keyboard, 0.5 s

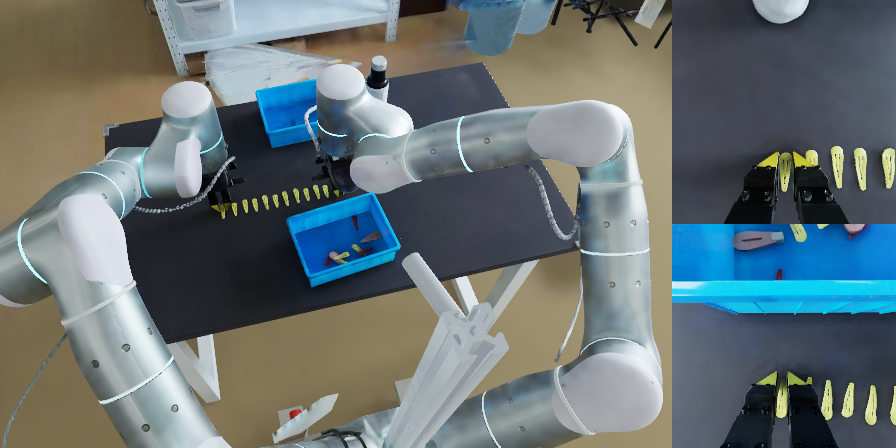R 7 1073 785, 0 100 0, -94 0 -33, 8. L -292 1079 738, 0 100 0, 98 0 20, 12. Camera 1091, 0 85 53, 100 0 0

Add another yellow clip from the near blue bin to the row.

R> r4 z15 L> x5
